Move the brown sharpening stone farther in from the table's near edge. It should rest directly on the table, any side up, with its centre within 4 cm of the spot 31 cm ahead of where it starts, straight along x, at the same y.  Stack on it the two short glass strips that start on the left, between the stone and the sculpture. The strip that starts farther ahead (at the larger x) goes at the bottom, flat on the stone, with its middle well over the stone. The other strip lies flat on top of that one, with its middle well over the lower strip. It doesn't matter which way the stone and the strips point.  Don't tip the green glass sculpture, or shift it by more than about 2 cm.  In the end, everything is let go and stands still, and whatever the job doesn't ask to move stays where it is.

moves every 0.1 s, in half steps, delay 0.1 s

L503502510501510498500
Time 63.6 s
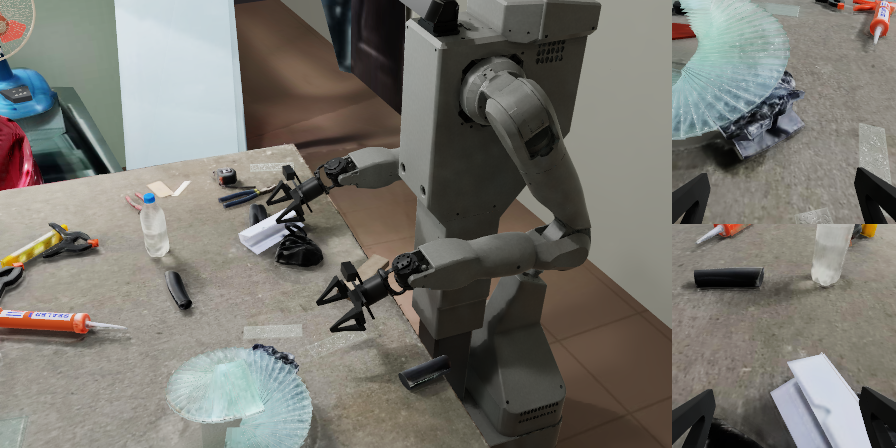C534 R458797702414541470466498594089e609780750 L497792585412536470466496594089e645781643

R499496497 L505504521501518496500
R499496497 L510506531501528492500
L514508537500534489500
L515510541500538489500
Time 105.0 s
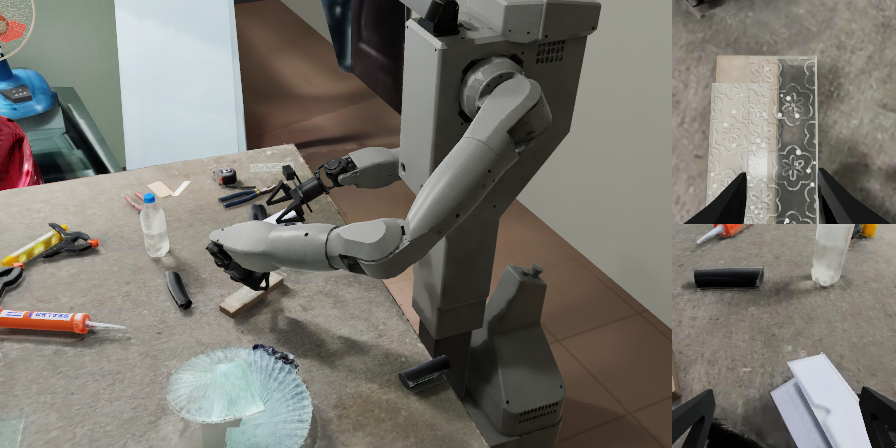C534 R458797702414541470466498594089e609780750 L455816642532586539578500438043e531739575

L472488518502502501490
L479486518
L479486518
L480486514e481482510
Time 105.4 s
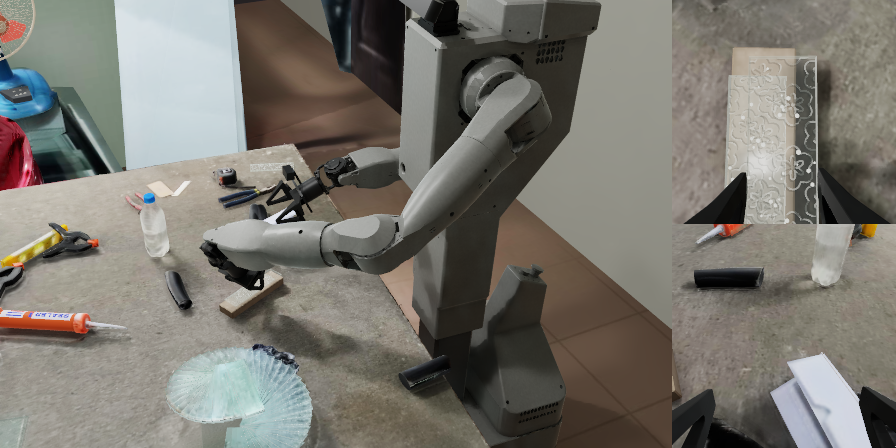C534 R458797702414541470466498594089e609780750 L452816645532586539578499437043e528739578

L478488513e479482512
L474484512501502504490
L478482513
L485486512
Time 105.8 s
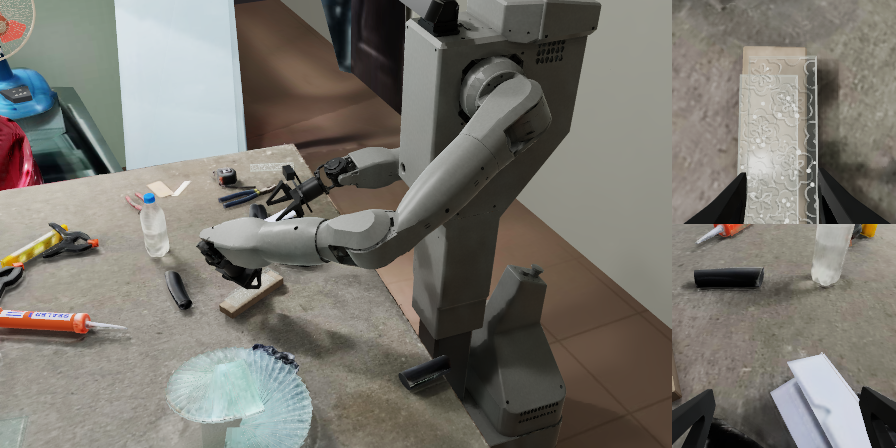C534 R458797702414541470466498594089e609780750 L450815646533586538577499436043e526737580

L491488507
L492490504
L492490504
L492490504
L493490502
L493492502
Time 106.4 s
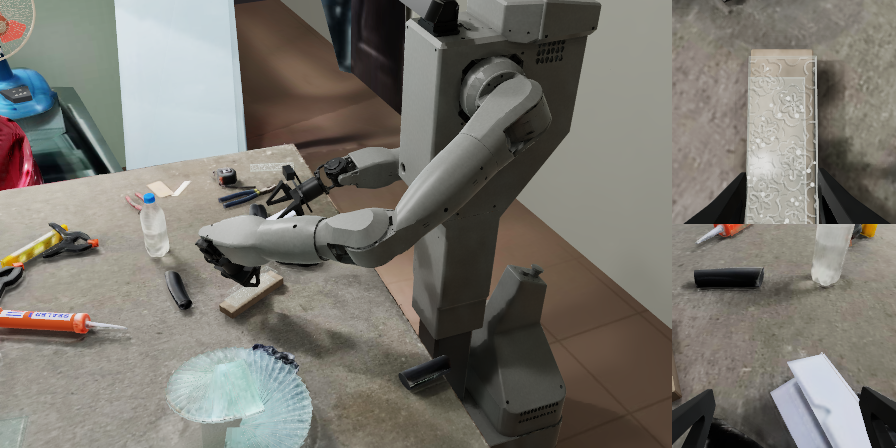C534 R458797702414541470466498594089e609780750 L449815646532587538577500436043e525737580

L497496501
hold
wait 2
L500510500
L499518497501502498490
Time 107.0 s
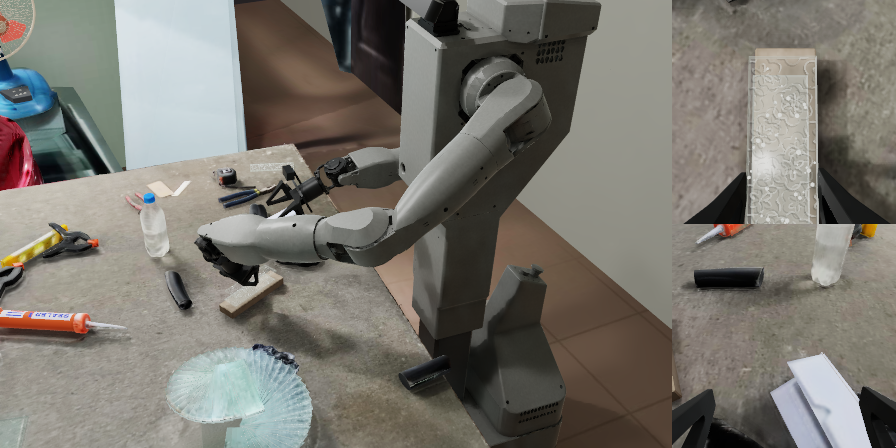C534 R458797702414541470466498594089e609780750 L449814646532587539577500436043e525737580

L501522498
L502514501
L506516502
L504516501500502500490
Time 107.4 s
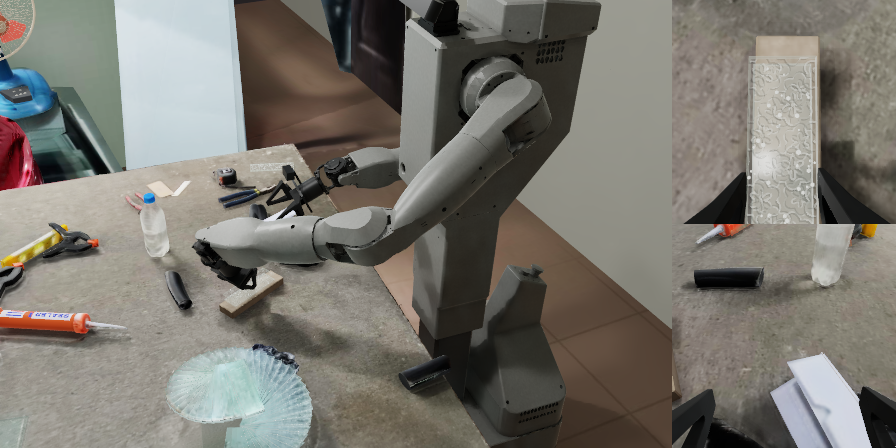C534 R458797702414541470466498594089e609780750 L448816645532586539577500436043e525737582

L504516501
L502516501
L503516499
L503512499
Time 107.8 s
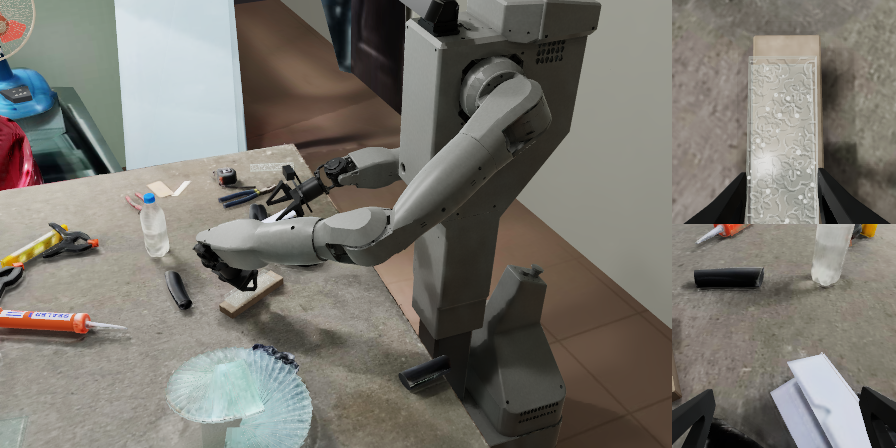C534 R458797702414541470466498594089e609780750 L448818645532586539576501435043e525738583

L503508503
L503506503500502500521
L504504501498502499521
L504504501498500499516
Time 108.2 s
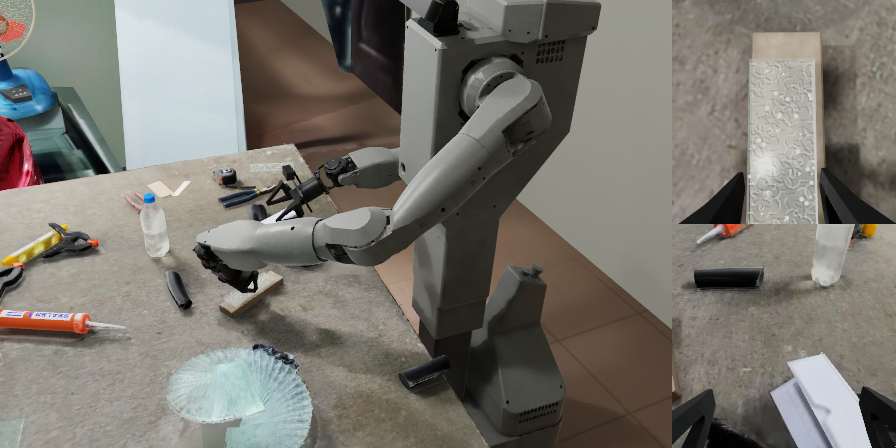C534 R458797702414541470466498594089e609780750 L448819646532586539576501435060e524738583

L503504499
L503504499
L503504499
hold
hold
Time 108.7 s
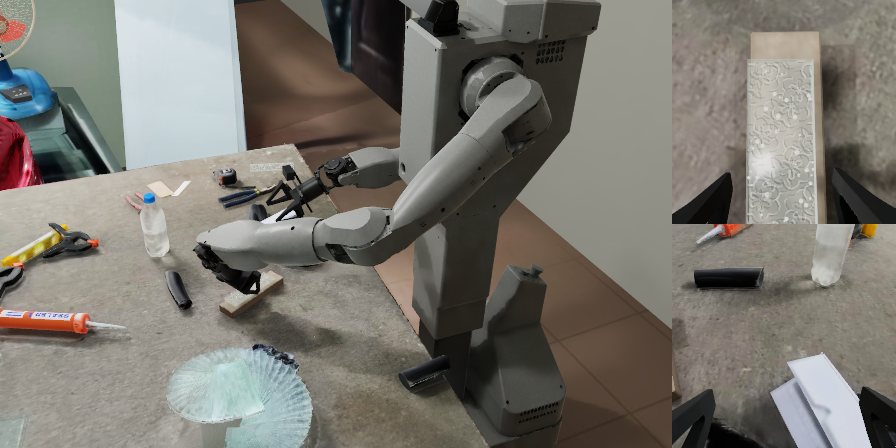C534 R458797702414541470466498594089e609780750 L448819646532586539576501435061e524738583

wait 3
L495486496
L493474491
L485460482
L478448479
L470442472
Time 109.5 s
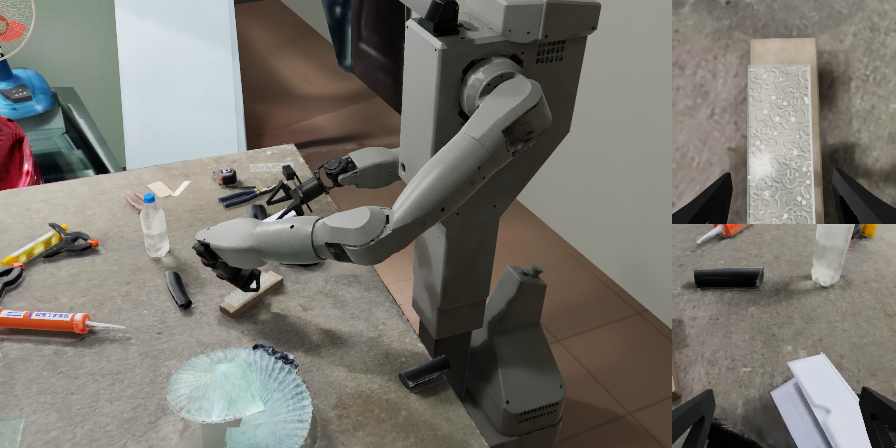C534 R458797702414541470466498594089e609780750 L447815645534586538575500434061e524737583

L469444463
L469448463
L468448465
L469452463e483460489
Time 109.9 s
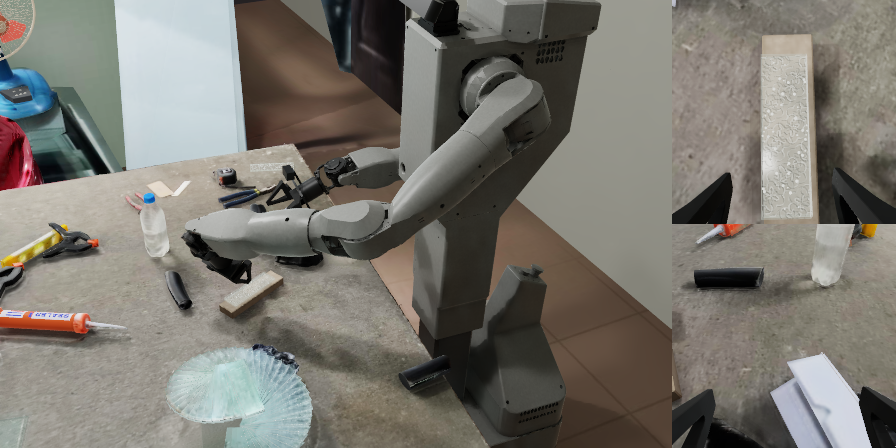C534 R458797702414541470466498594089e609780750 L442805640533586538575500434061e522731581

L470454466e483458489
L473460469
L477466477
L488482487
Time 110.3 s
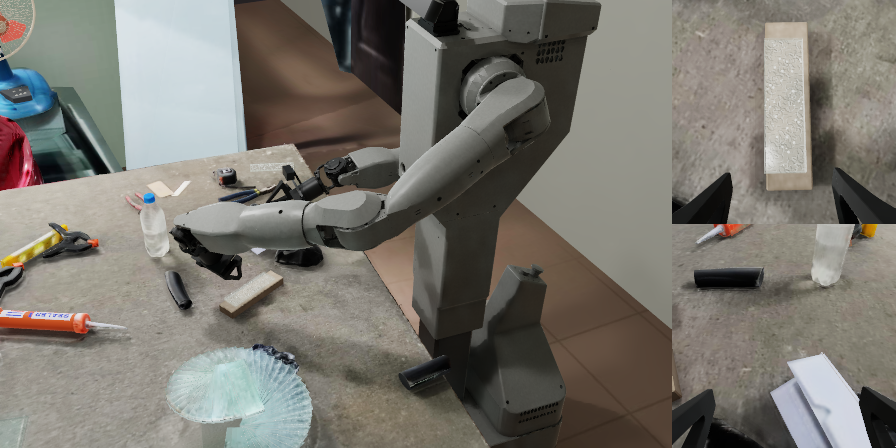C534 R458797702414541470466498594089e609780750 L437798635533587538576500435061e519726580

L495492496
hold
hold
hold
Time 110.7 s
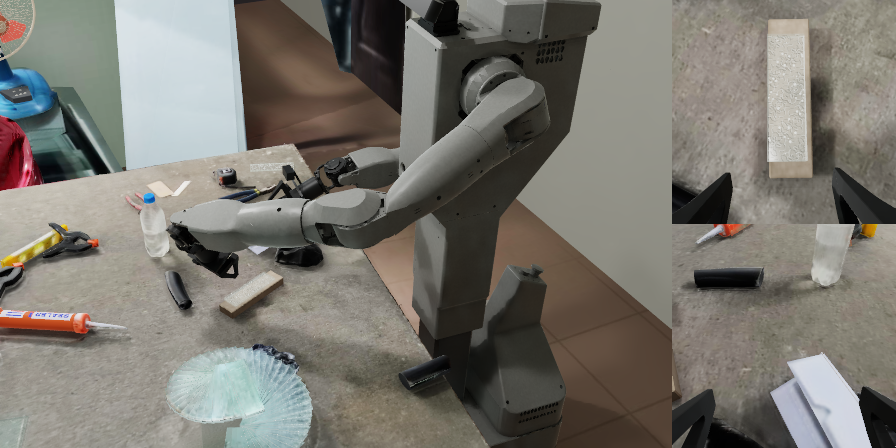C534 R458797702414541470466498594089e609780750 L437797634532587538576501435061e519725580

hold
hold
hold
hold
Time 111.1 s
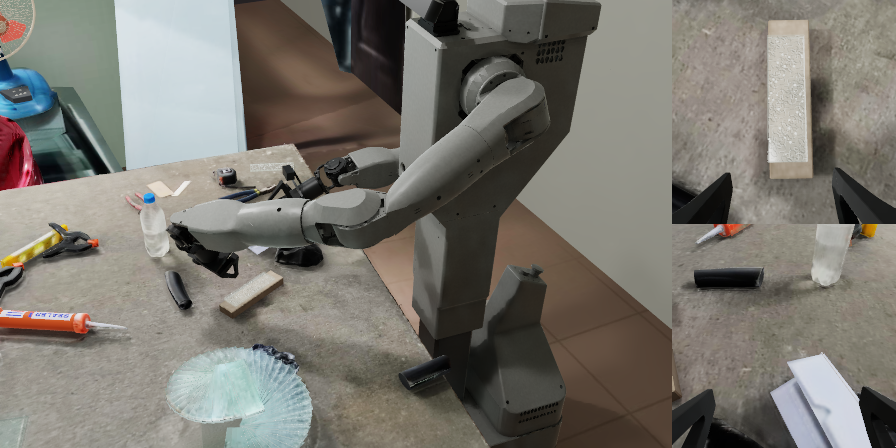C534 R458797702414541470466498594089e609780750 L437797634532586539576501435061e519725580

hold
hold
hold
hold
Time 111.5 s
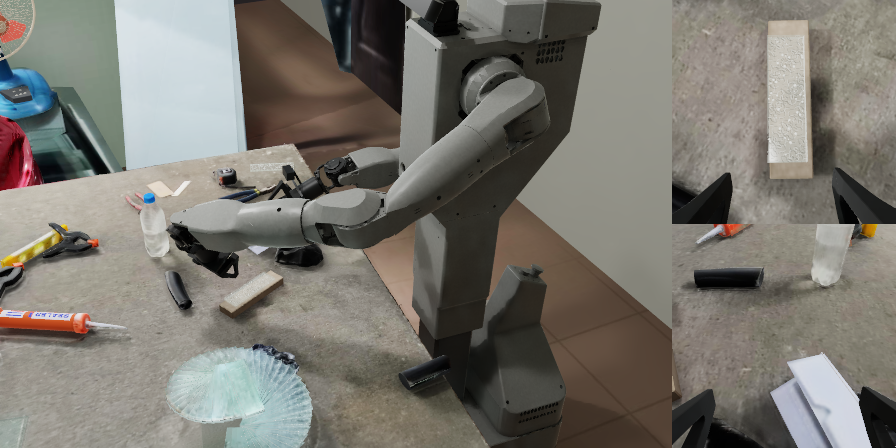C534 R458797702414541470466498594089e609780750 L437797634532586539576501435061e519725580

hold
hold
hold
hold
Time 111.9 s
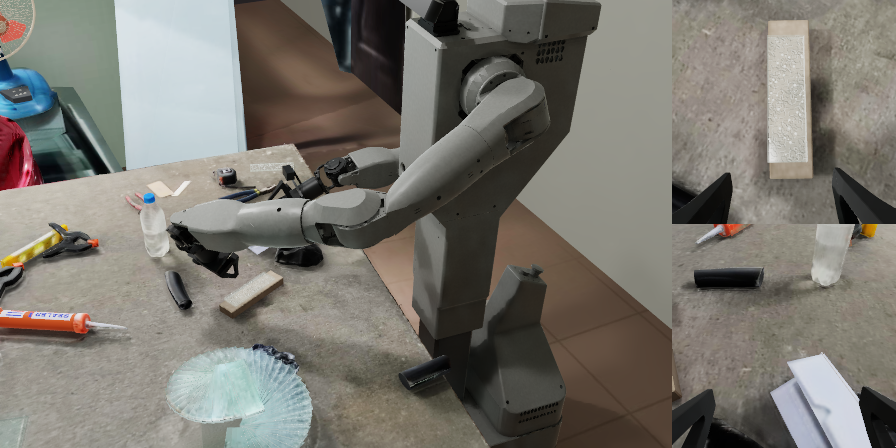C534 R458797702414541470466498594089e609780750 L437797634532586539576501435061e519725580

done
